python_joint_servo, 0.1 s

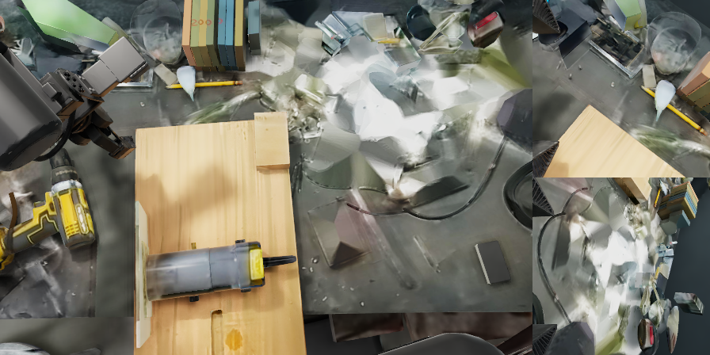R joints 51 -14 -58 -138 -22 38 57, 257 -440 182, 73 31 -62, 37 -93 -2, 108. L joints -88 48 -93 -104 62 69 -2, 537 225 136, 40 -4 -92, -81 -49 -33, 108. Camera 168 25 824, 29 -6 -96, -20 -98 0
right.servo_j([0.893, -0.252, -1.014, -2.415, -0.390, 0.660, 0.986])
right.gripper.move(0.108)
left.servo_j([-1.530, 0.839, -1.630, -1.815, 1.083, 1.210, -0.026])
left.gripper.move(0.108)

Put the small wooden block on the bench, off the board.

left.servo_j([-1.521, 0.839, -1.636, -1.812, 1.090, 1.212, -0.028])
